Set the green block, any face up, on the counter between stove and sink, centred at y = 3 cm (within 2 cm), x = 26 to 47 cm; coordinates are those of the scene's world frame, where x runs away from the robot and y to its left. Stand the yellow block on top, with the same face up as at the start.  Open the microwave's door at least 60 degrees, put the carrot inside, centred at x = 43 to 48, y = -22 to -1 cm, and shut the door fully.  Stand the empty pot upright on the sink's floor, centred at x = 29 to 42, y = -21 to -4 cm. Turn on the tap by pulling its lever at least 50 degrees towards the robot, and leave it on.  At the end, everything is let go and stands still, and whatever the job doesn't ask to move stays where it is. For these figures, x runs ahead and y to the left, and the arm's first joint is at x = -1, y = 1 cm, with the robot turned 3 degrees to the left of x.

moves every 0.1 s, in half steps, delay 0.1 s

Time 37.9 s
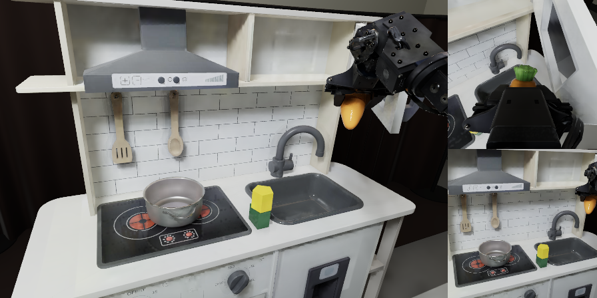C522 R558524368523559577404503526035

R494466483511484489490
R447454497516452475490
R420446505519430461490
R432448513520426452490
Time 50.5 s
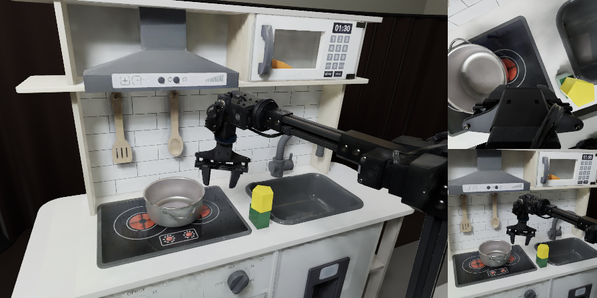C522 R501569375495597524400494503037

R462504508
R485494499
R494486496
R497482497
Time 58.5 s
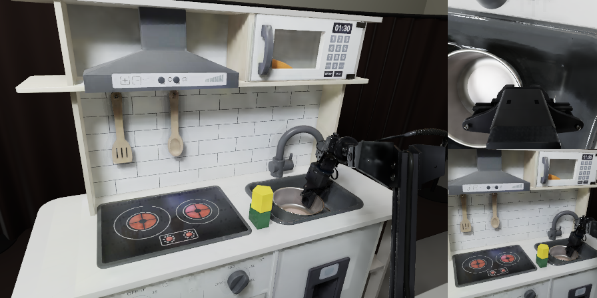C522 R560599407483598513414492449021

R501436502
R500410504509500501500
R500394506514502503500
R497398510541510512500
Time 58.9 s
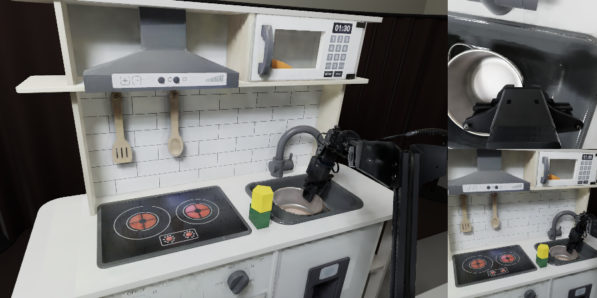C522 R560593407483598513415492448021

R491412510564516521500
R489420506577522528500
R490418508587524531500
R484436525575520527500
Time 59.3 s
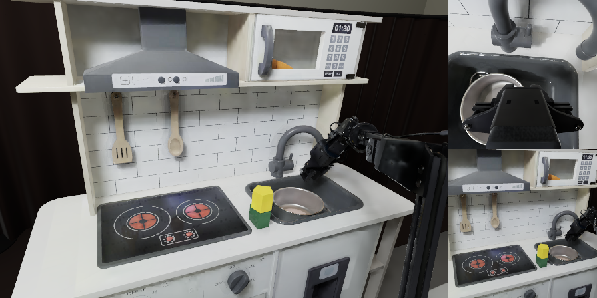C522 R557580410472579555410498457021

R478454545562518521500
R476478554545512517500
R472492551533506513500
R471500541521502511500
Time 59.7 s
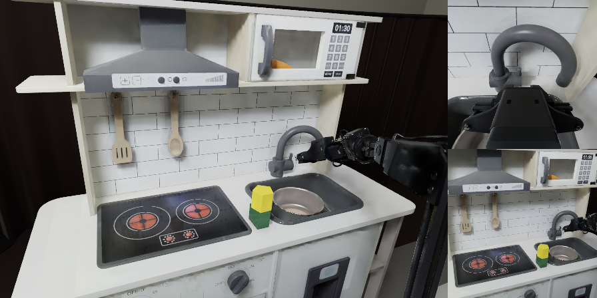C522 R555572419473545585405502469021

R478500532516502509500
R486490520512500504500
R493488509506500504500
R493480505
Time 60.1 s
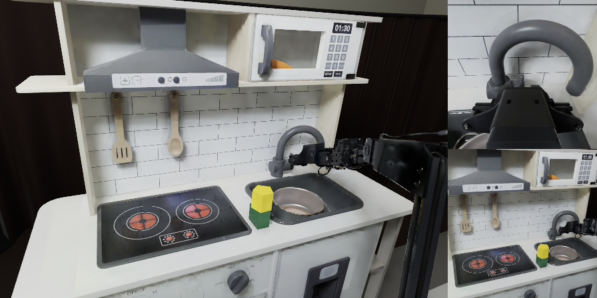C522 R552575423473538588404500471021

R495478504
R495480504
R495480504
R495480504
R495480504
R495480504
R495480504
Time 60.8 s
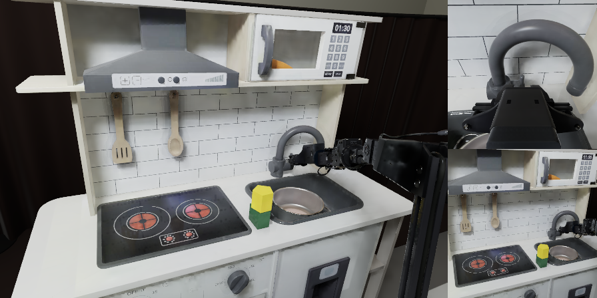C522 R552575423473538588404500471021

R495480504
R493480505
R495480504
R492476514
R488474526
R484476532
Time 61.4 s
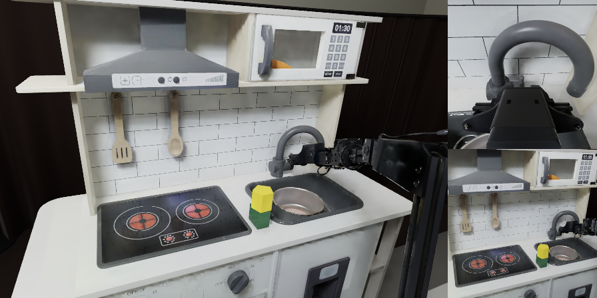C522 R552575424473538589404500471021

R484480530
R485484529
R485486527
R487484518
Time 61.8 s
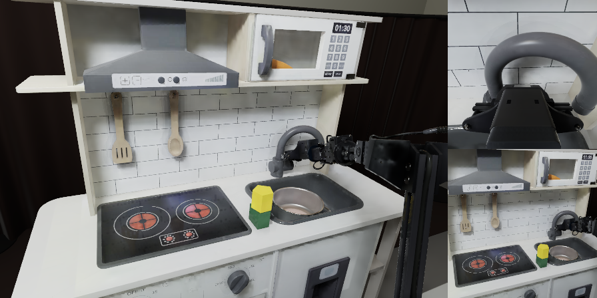C522 R550575429473538589404501471021

R490484508
R491482505
R491480504
R493482505
R493482505
R491482504
R491480504
R491480504
R493480505
R493480505
R491482504
R493482505
R491482504
R493482503
R493478505
R493480505
R491482504
R493482505
R493482505504496500495
R493480503504496500495
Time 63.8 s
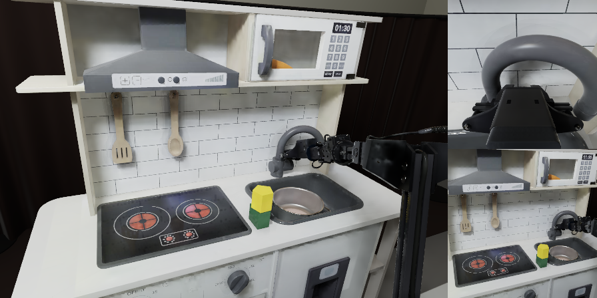C522 R550575430473537589404501471020

R491480504504496500495
R493482505504498500495
R493482503504498500495
R495480504504498500495
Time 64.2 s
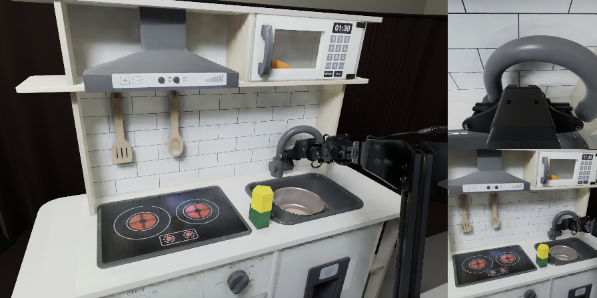C522 R550575431473538589404501471013

R495482504504498500495
R495480504504498500495
R495480504505496502495
R494480502504496500495
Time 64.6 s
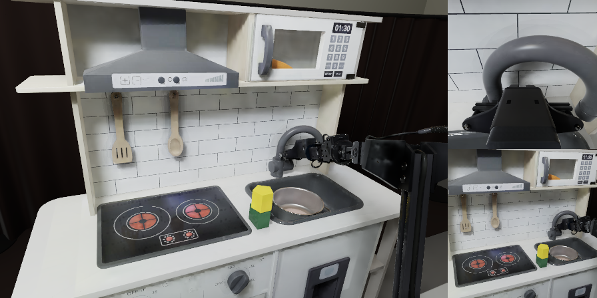C522 R550575431474538589404500472008

R495482504504496500495
R502484489506496500509
R510486475506496500500
R516490468506496498500
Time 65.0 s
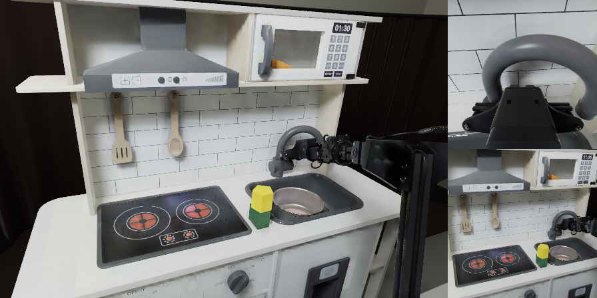C522 R550575430474537589404499472008

R516506464
R515514471
R513520478
R508524486
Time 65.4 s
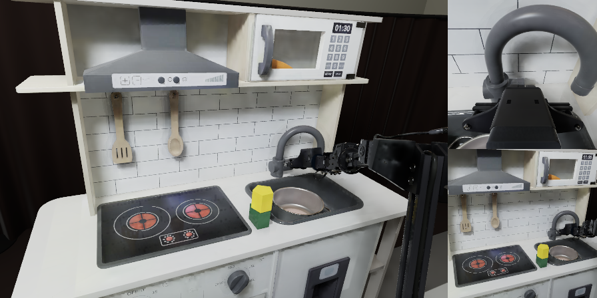C522 R552579425473537589405501470008

R508526493
R505512496
R506506498
R504502500
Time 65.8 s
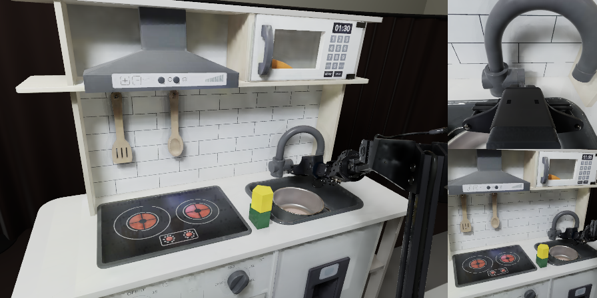C522 R553582423472535589405502470008

hold
R502496499
R504498500
R504498500
R503498501
R503498501
R503498501
R504496500
R503498501
R503498501
R504498500
R502496499
R503496501501500502522
R503498501501500502522
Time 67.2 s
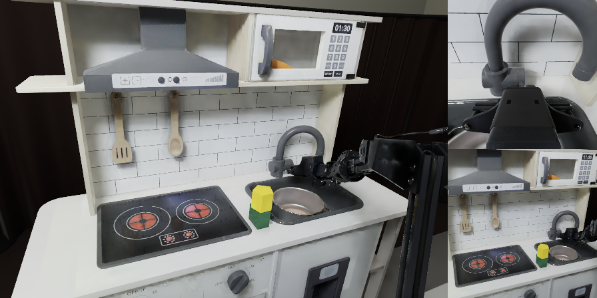C522 R553583423472536589405501470012

R503492501503500503513
R501484502505498502500
R501482504
R504484505
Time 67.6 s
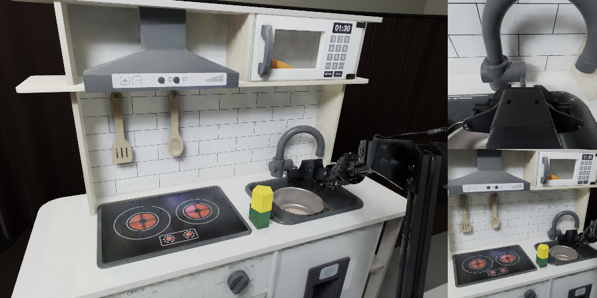C522 R553585422472538588405501470029

R503482503
R508478488
R513474472
R518458457502500499500
R520430452504500499500
R518416452501500497500
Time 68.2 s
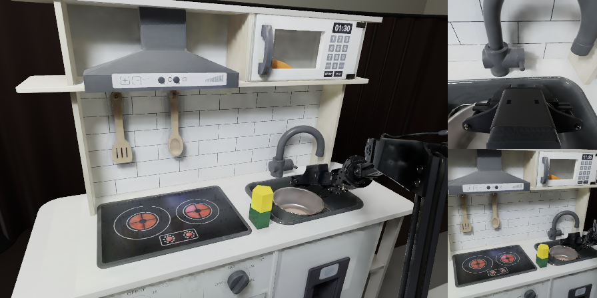C522 R555585416473543586405501470029

R518414452499498496500
R514422458499498496500
R512430463499498498500
R507450478
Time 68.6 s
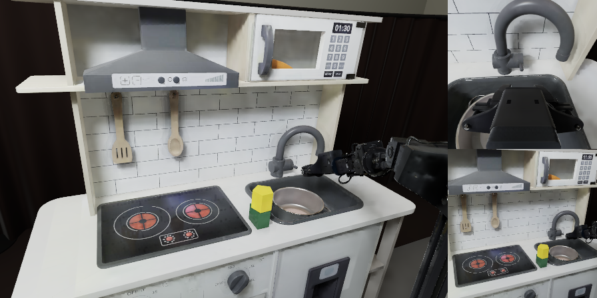C522 R558575407474549583404500470029

R503466492506498500500
R501476497506498500500
R499478498
R499478498
R499478498
R497478499
R499478498
R499478498
R499478498
R497478499
R499478498
R499478498
R499478498
R499478498
R499478498
R499478498
R497478499
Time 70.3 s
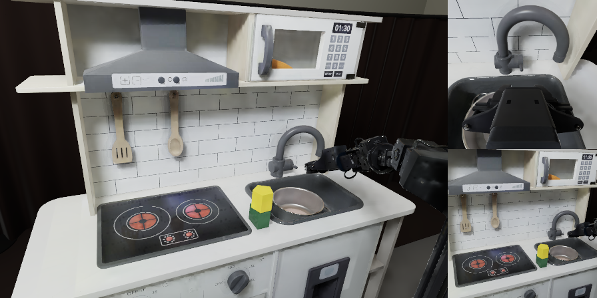C522 R559572406474549583405501470029

R500482500
R500490500
R502494499
R500494500
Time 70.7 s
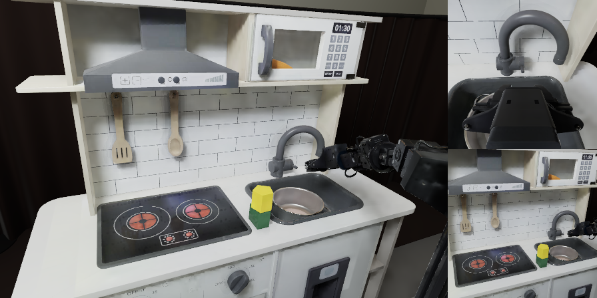C522 R558571405474548584405501470029

R500494500
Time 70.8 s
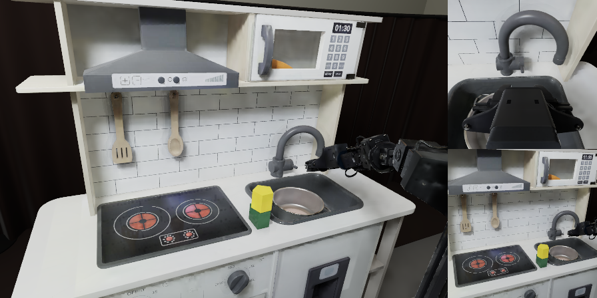C522 R559571405474548584405501470029

done
